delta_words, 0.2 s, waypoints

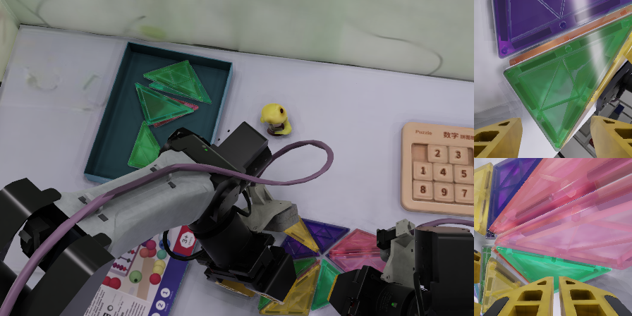R 135 790 110, -51 81 29, 77 58 -27, 4. L 36 776 111, 48 71 -51, 70 -66 -26, 50. Camera 817, 0 94 35, 100 0 0

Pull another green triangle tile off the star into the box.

R away 1 tipaway 0 open 1 L right 0 tipaway 0 close 11
